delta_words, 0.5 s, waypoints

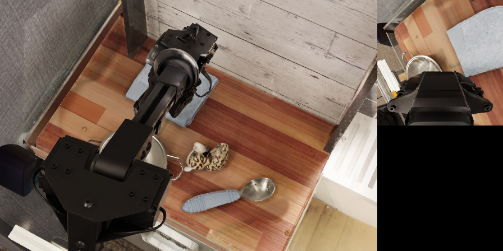R -41 788 339, -34 93 -16, 77 37 52, 40. Camera 864, 0 93 37, 100 0 0

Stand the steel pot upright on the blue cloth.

R right 5 down 13 near 9 tipnear 4 ccw 10 tipleft 1 close 1
